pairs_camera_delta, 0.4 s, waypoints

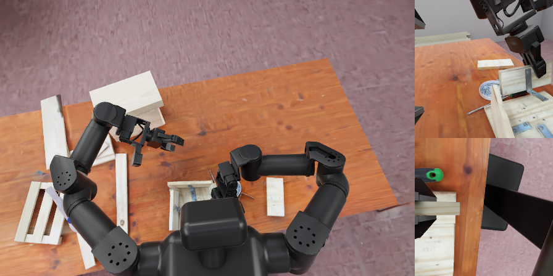R 47 293 1099, -13 77 63, -95 9 -31, 16. L -112 33 1095, 88 32 36, -45 28 85, 87. Camera 1226, -2 -41 -91

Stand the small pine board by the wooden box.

R: position x=+3 y=+4 z=+10 rotation rx=-0.4 ry=+0.0 rz=+0.1 grip=-16 | L: position x=+0 y=-1 z=+0 rotation rx=-0.1 ry=-0.1 rz=-0.2 grip=+1
